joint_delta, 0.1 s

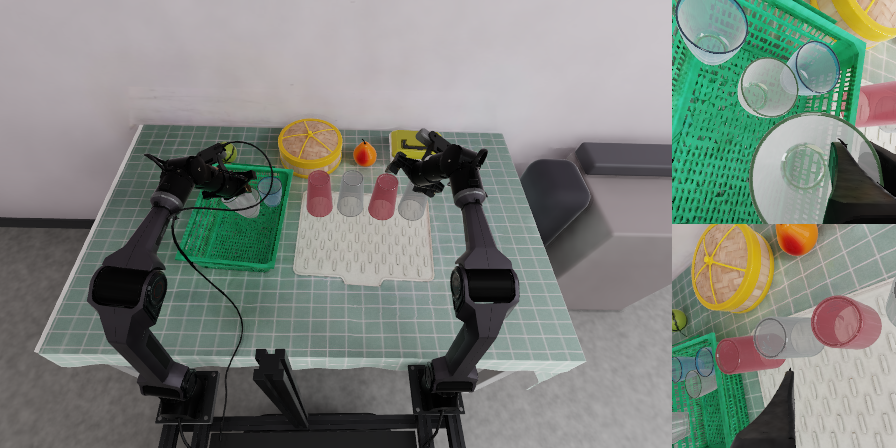R joints -1 103 -101 25 62 20, 460 -234 235, 53 32 -79, -24 -83 -50, 86. L joints -7 100 -91 -16 53 -17, 450 180 200, 47 -32 -82, 11 -90 42, 14. Camera -147 -25 926, 56 -4 -83, -3 -100 3

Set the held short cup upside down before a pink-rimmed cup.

R505479506569531547501 L500490461427541464486
